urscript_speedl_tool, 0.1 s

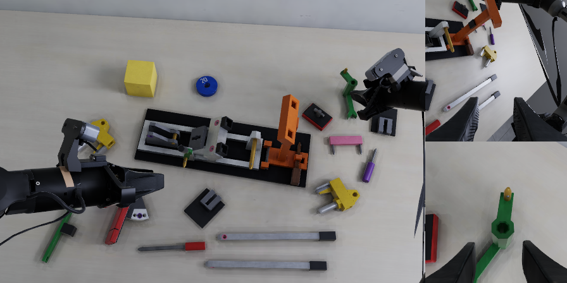R 329 888 519, -47 72 51, 74 1 67, 39. L -95 654 229, 83 49 26, 55 -72 -43, 31. Camera 951, 0 91 41, 100 0 0

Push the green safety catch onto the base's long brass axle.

speedl(in_tool([0.000, 0.000, 0.000, 0.00, 0.00, 0.00]), a=5) # right
rq_move(153) # right
speedl(in_tool([0.000, 0.000, 0.000, 0.00, 0.00, 0.00]), a=5) # left
rq_move(174) # left
